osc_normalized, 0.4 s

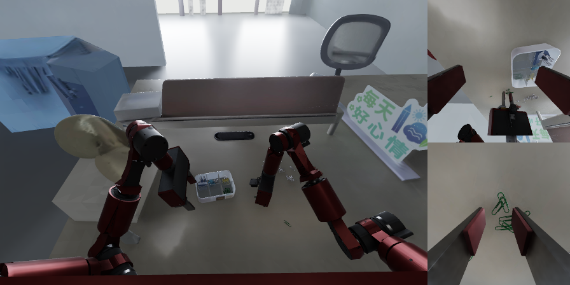R 493 -185 25, -1 1 -100, 94 -35 -1, 34. L 448 72 127, 0 -34 -94, 100 1 0, 92. Base. Head 0 45. Camera 92 -5 717, 71 0 -71, -1 -100 -1

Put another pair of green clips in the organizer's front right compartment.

[0.037, 0.076, -0.043, 0.000, 0.000, 0.000, 0.27, 0.000, 0.000, 0.000, 0.000, 0.000, 0.000, -0.98, 0.000, 0.000, 0.000, 0.000, 0.000]
